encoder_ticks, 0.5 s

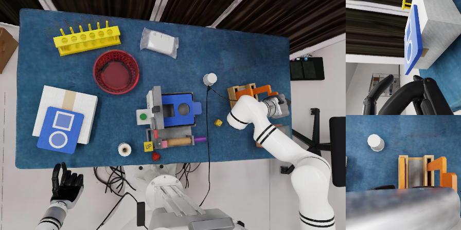R joints 100 -91 6 -47 86 95 -55, 453 -284 182, 32 9 -94, 20 -98 -2, 28, tips -11 97 119, -29 120 145, -26 72 85, -38 80 64, -56 81 57. L joints -32 -55 35 -112 79 48 175, 230 422 103, 87 49 -12, -4 -17 -98, 32, tips 24 95 113, 48 127 137, 41 79 83, 54 82 67, 68 86 54. Camera 348 258 949, 6 -25 -97, 0 -97 25
3181,1013,2120,1515,3031,3132,1423,28,-11,97,119,-29,120,145,-26,72,85,-38,80,64,-56,81,57,1686,1427,2445,778,2950,2598,4034,32,24,95,113,48,127,137,41,79,83,54,82,67,68,86,54

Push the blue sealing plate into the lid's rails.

3181,1013,2120,1515,3031,3132,1423,33,-11,97,118,-29,120,145,-26,72,85,-38,80,64,-56,81,57,1688,1356,2434,815,2843,2612,4200,38,24,95,113,48,126,137,41,79,83,54,82,67,68,86,54
